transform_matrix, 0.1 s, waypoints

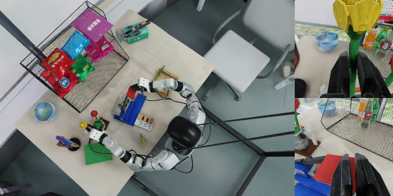R 395 -75 215, 78 54 -32, 57 -82 -1, 7. L 460 249 218, 100 5 -6, 5 -99 14, 9. Camera 93 189 1331, 17 -23 -96, -80 -60 0
right matrix: 0.270 0.567 0.778 0.395 0.179 -0.824 0.538 -0.075 0.946 -0.006 -0.323 0.215; gripper: 0.007
left matrix: 0.051 0.054 0.997 0.460 0.148 -0.988 0.045 0.249 0.988 0.145 -0.058 0.218; gripper: 0.009

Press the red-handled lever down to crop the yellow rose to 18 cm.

right matrix: 0.267 0.567 0.779 0.395 0.181 -0.824 0.537 -0.075 0.947 -0.003 -0.323 0.216; gripper: 0.008
left matrix: 0.060 0.052 0.997 0.461 0.157 -0.987 0.042 0.248 0.986 0.154 -0.067 0.212; gripper: 0.000
